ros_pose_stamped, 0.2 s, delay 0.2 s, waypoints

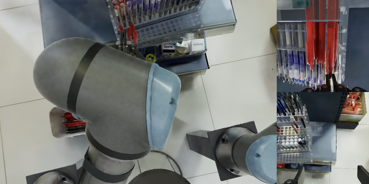R 381 -359 948, 47 0 -88, 3 -100 2, 88. L 405 -22 700, 97 -22 12, 22 98 -1, 6. Camera 157 -3 1292, 14 -4 -99, -23 -97 0
right_pose: {position: {x: 0.3808, y: -0.3595, z: 0.9480}, orientation: {x: 0.970, y: 0.015, z: 0.242, w: 0.005}}
right_gripper: {position: 0.0876}
left_pose: {position: {x: 0.4053, y: -0.0216, z: 0.6998}, orientation: {x: 0.071, y: 0.659, z: -0.084, w: 0.744}}
left_gripper: {position: 0.0062}

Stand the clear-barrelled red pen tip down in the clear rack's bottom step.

left_pose: {position: {x: 0.4054, y: -0.0216, z: 0.6952}, orientation: {x: 0.070, y: 0.664, z: -0.084, w: 0.740}}
left_gripper: {position: 0.0000}
